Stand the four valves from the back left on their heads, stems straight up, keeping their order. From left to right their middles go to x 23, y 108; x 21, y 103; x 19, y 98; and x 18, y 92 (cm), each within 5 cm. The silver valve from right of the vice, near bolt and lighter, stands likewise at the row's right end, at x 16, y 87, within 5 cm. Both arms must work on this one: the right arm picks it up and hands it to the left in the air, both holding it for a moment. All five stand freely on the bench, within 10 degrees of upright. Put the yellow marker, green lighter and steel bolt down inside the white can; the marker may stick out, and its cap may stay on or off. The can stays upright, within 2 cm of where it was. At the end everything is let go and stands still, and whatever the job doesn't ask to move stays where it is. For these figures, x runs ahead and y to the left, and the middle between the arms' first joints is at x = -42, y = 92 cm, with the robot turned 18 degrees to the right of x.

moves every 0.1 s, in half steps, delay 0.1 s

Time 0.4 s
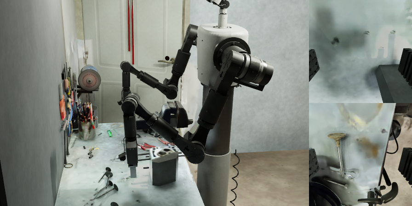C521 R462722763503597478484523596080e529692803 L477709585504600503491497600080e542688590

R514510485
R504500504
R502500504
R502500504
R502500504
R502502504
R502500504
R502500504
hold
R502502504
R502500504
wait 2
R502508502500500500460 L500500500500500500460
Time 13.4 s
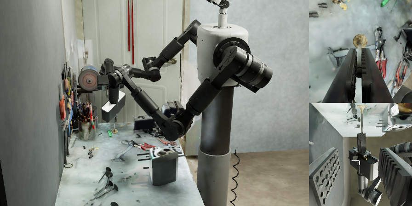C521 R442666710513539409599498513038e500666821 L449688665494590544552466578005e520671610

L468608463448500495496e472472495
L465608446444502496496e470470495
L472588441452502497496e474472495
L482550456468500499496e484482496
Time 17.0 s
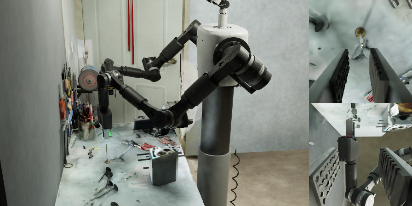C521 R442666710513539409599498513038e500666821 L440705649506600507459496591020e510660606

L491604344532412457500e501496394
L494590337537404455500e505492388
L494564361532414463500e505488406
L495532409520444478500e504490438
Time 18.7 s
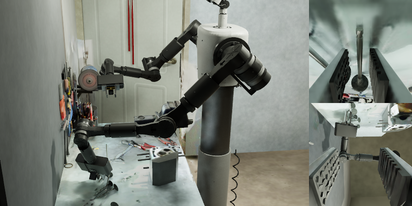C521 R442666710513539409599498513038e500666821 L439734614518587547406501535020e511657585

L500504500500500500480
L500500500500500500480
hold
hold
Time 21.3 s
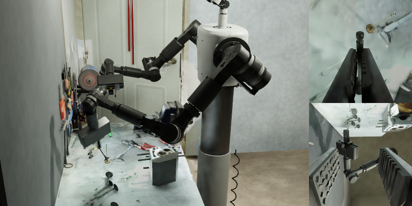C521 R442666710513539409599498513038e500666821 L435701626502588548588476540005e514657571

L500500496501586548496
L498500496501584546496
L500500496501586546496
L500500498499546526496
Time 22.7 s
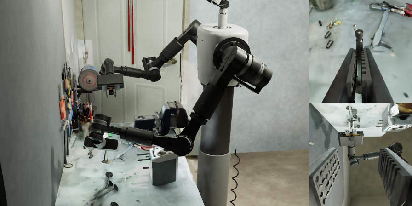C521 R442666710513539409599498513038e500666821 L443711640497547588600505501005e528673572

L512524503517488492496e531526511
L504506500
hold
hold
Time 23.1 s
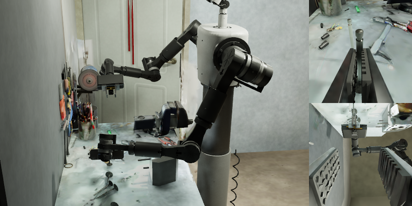C521 R442666710513539409599498513038e500666821 L445714641494540591600501506005e535679574

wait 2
L500508500
L500516500
L500518500
L500518500
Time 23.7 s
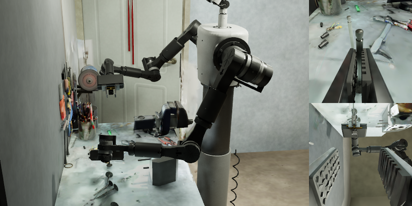C521 R442666710513539409599498513038e500666821 L445716641494540591600501506005e535679574

L500514500
L500508500
L500502500500500500516
L500500500500500500516
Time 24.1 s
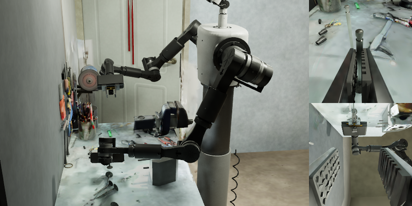C521 R442666710513539409599498513038e500666821 L445718641494540591600501506010e535679575

L498500502500500500510
hold
hold
hold
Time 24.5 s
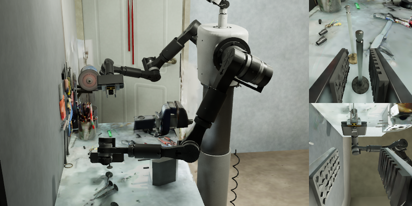C521 R442666710513539409599498513038e500666821 L445718641494540592600501506020e535679574

L503480472
L506462444
L502452444488500501500
L500444456478502500500
L500444478472506501500
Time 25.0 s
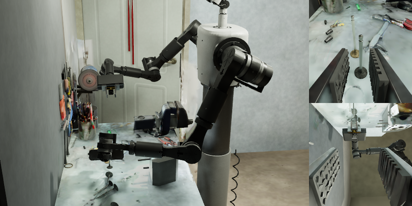C521 R442666710513539409599498513038e500666821 L446708631495546589600500506020e535677568

L499450490468506501500
L498470498482504500500
L498488502
hold
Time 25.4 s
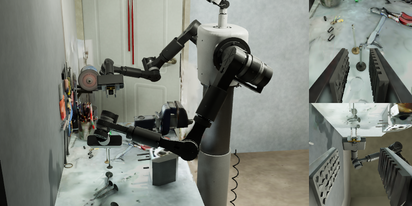C521 R442666710513539409599498513038e500666821 L445701631497558581600501503020e532672564

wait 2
L500552464482504500500e497490488
L503638386452512499500e489472465
L512646362446514497500e488466459
L508570420472506497500e494480475
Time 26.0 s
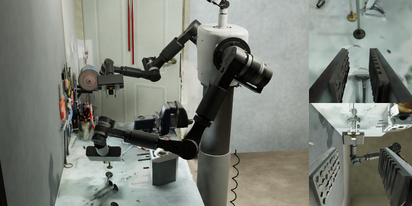C521 R442666710513539409599498513038e500666821 L447723612503577563600499496020e531670561

L502512480
hold
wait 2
L499510506
L499520510500502500500
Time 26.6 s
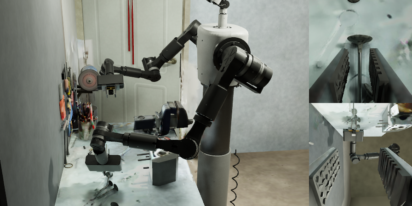C521 R442666710513539409599498513038e500666821 L446725609503579561600500496020e530668559

L503526510
L503526508
L501526506
L502528504
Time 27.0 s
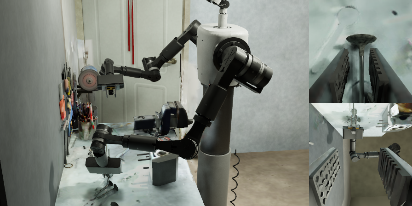C521 R442666710513539409599498513038e500666821 L446730611503579561600500495020e530669560

L502520502
L502510500
L500504500500502500480
L500502500500502500480
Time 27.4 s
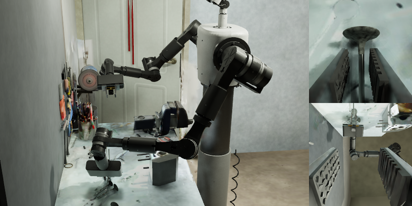C521 R442666710513539409599498513038e500666821 L447733611504579561600500495005e530669561

L500500500500500500495
hold
hold
L497500510
L494500520
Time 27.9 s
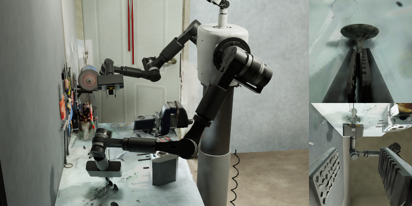C521 R442666710513539409599498513038e500666821 L447733612504579561600500494005e529669562

L494500523
L494500521
L487464525
L479428528
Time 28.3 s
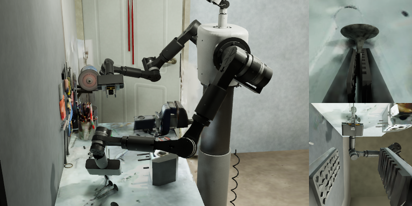C521 R442666710513539409599498513038e500666821 L445731616504579561600499495005e528668563

L482408518
L491404505
L496444500497466474496
L496486498495430447496
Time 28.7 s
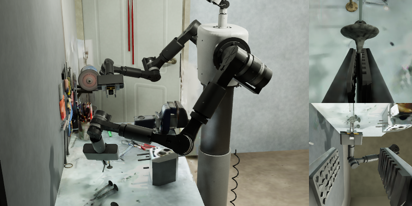C521 R442666710513539409599498513038e500666821 L443714619504579561599491506005e525666563

L498500500496422439496
L500500502498422440496
L500498504498422440496
L500500502496422439496
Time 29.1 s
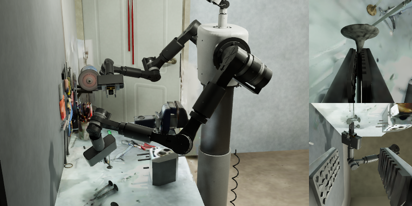C521 R442666710513539409599498513038e500666821 L443715619504579561563450560005e525667565

L500500502496422439496
L500500504496424441496
L500500502496424441496
L500498502498422440496
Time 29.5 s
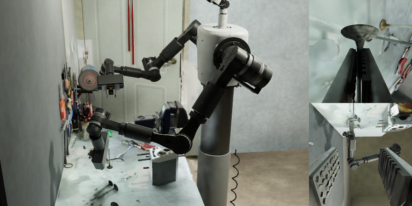C521 R442666710513539409599498513038e500666821 L443715619504580560490440580005e525669569

L500500504498422440496
L500500504496422439496
L500500504496422439496
L500498504498422440496
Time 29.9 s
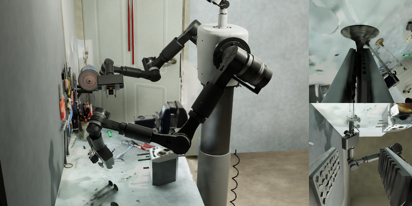C521 R442666710513539409599498513038e500666821 L443714619504580560423464553005e525670574

L500498504498422441496
L500500504496424441496
L502500504499458468496
L499498506501492494496
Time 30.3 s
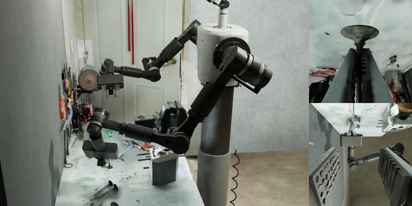C521 R442666710513539409599498513038e500666821 L443715619504579561400499507005e525672579

hold
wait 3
L501508514508492501496e517518508
L505528547528472505496e561560528
L518546562546446505496e617600552
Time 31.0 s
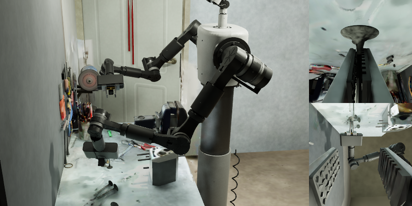C521 R442666710513539409599498513038e500666821 L442716624496574567400496498005e532678583

L530550541552432501496e650608565
L538544506544436498496e648586565
L535536487529456495496e606552547
L523522494513482495496e548520519
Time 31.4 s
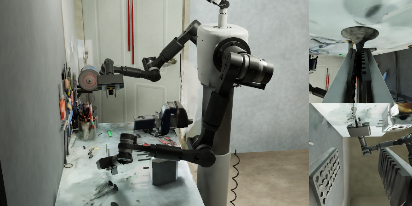C521 R442666710513539409599498513038e500666821 L448725627463551578411504455005e554693593

L506506501
hold
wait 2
L500508500
L500516500
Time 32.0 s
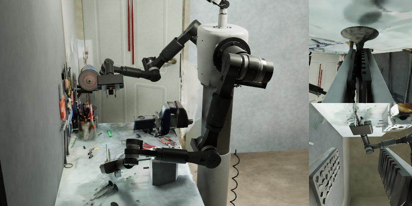C521 R442666710513539409599498513038e500666821 L448725626461550578412505453005e558695595

L500518500
L500518500
L502512500
L500508500
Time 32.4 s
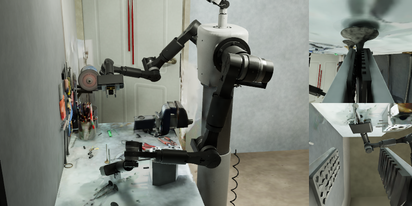C521 R442666710513539409599498513038e500666821 L448728627461550578412505453005e558695595

L500504500500500500516
L500502500500500500516
L500500500500500500510
hold
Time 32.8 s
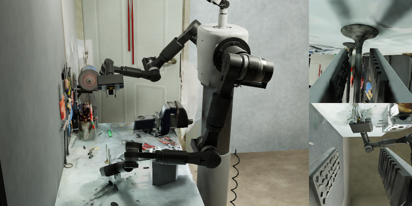C521 R442666710513539409599498513038e500666821 L448729627461550578412505453020e559695594

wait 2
L515478471
L528458442
L519454430490512503500
L507454430483522504500
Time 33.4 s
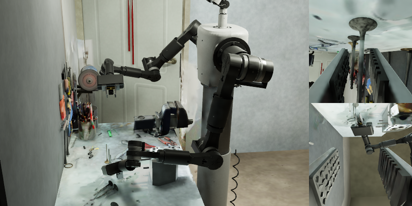C521 R442666710513539409599498513038e500666821 L453723619465551579410505457020e557694588

L493452433480528504500
L486454438478530504500
L482454440479530506500
L484454440479530506500
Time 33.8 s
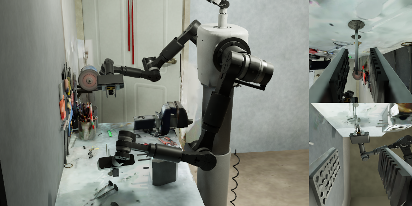C521 R442666710513539409599498513038e500666821 L451713606480561577403496478020e547685574

L484456442478530504500
L483456444480530504500
L487470465488516503500
L493488487
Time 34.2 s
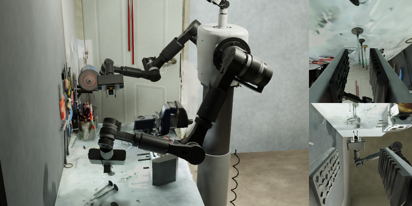C521 R442666710513539409599498513038e500666821 L448705596492571570400492497020e536675564

hold
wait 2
L498506504498504502500e494496499
L490520515492516503500e478484500
L483536524481532506500e456466502
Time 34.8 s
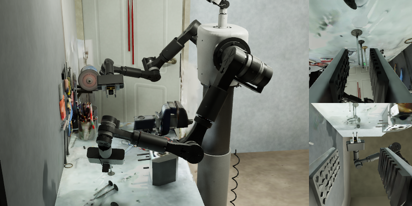C521 R442666710513539409599498513038e500666821 L448708597495573569400491503020e532672563

L478548524473544507500e439448504
L479554512467552507500e431438505
L481552492463554506500e429430507
L481544470463552506500e435430508
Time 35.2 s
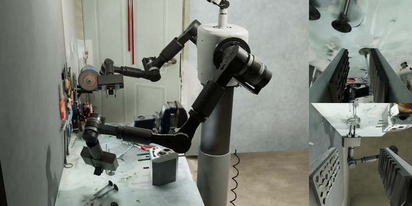C521 R442666710513539409599498513038e500666821 L445720599513587548409491541020e521661564

L484534454465548505500e445436509
L485518450472536503500e457446508
L489506467482520500500e475466506
L495500485492508499500e490484503
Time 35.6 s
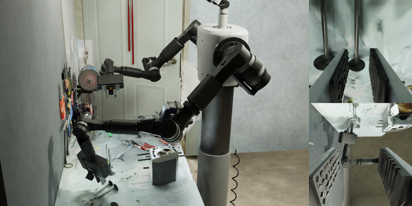C521 R442666710513539409599498513038e500666821 L442725590522594525424500565020e512651565

hold
hold
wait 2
L500512500
L500522498
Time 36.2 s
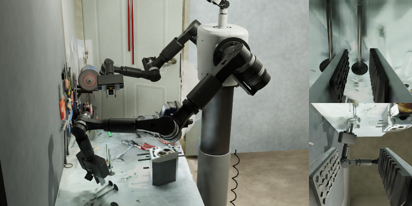C521 R442666710513539409599498513038e500666821 L442726590522595524424500565020e511650566

L500526500
L500526500500498500500
L502526500
L502528500
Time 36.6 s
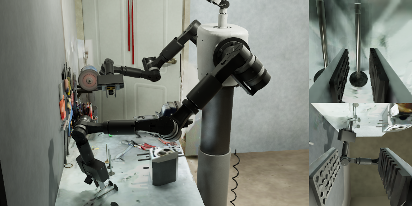C521 R442666710513539409599498513038e500666821 L441731590521595524424500565020e511650567

L502518500
L502510502
L500506500500500500480
L500502500500500500480
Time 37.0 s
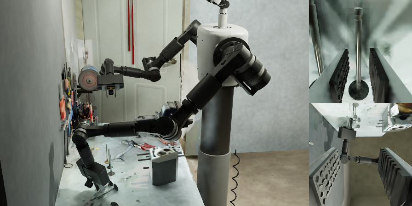C521 R442666710513539409599498513038e500666821 L442734590521595525424500565005e511651568

L500500500500500500495
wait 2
L500464500502502504496
L500428500501506508496
L500420496504514519496
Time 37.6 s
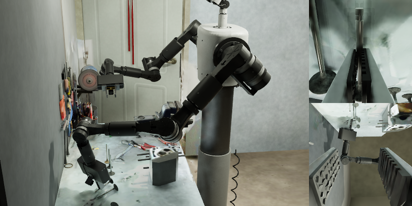C521 R442666710513539409599498513038e500666821 L442727591520595524426498567005e513652565

L498418496505520527496
L501422492505520527496
L501424494505520527496
L501456494505558527496
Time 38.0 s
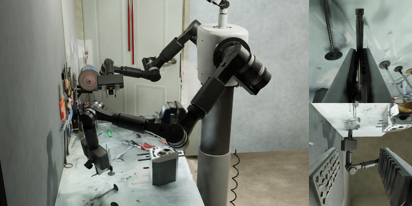C521 R442666710513539409599498513038e500666821 L441709591504596527439481577005e519653555

L503490494503594528496
L500500496503596528496
L500500496503598528496
L501500494501598528496
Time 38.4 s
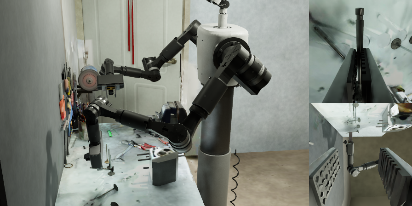C521 R442666710513539409599498513038e500666821 L441708591504596528514472595005e521650550

L500498496503598528496
L500498498503598528496
L498500496503598528496
L500500496503598528496
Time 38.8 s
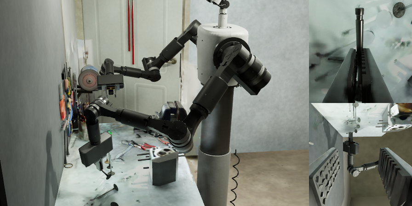C521 R442666710513539409599498513038e500666821 L441708591503596528581481555005e521647547

L500498496501600528496
L500500498501598528496
L498498500503598528496
L500500496503554514496
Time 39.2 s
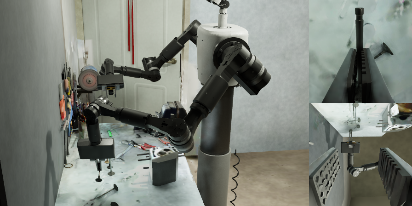C521 R442666710513539409599498513038e500666821 L441708591503596527598502480005e521645545

L500498496500508502496
L500500500
hold
hold
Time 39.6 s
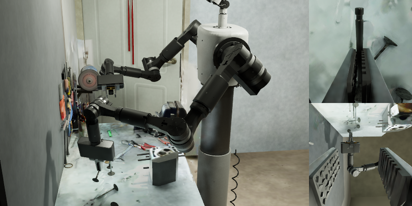C521 R442666710513539409599498513038e500666821 L441708590504596527597503476005e521645545

hold
L501502506504498498496e502506502
L505508527516496498496e507524509
L511518553533494495496e518546518
L517524572547490493496e527568527
L518524580557486494496e539582534
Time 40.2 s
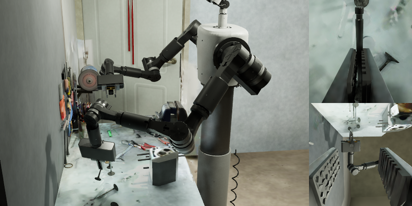C521 R442666710513539409599498513038e500666821 L443710600504588547598505481005e524653548

L518524578565482494496e550592541
L520522566569476495496e560596548
L517520550567470495496e567594551
L517520528561468496496e569584551
